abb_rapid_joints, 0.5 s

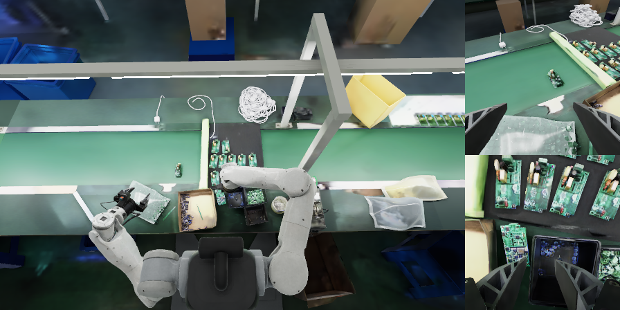R joints 8 -71 -34 -92 165 23 -51, 393 -18 101, 7 6 -100, 17 -98 -5, 33. L joints 101 -73 -141 -115 19 36 -82, 356 413 206, 76 -27 -59, -37 -93 -6, 80. Camera -9 -37 1336, 45 0 -89, -1 -100 -1
T_ROB_R: MoveAbsJ [8.5,-71.3,-34.3,-92.4,165.4,22.7,-50.9], vmax, fine, tool0;
T_ROB_R: g_MoveTo 33.4;
T_ROB_L: MoveAbsJ [101.4,-73.1,-141.0,-114.7,19.2,36.2,-82.2], vmax, fine, tool0;
T_ROB_L: g_MoveTo 79.6;

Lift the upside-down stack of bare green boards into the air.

T_ROB_R: MoveAbsJ [-2.2,-80.1,-26.4,-72.5,163.2,36.0,-50.9], vmax, fine, tool0;
T_ROB_R: g_MoveTo 51.0;
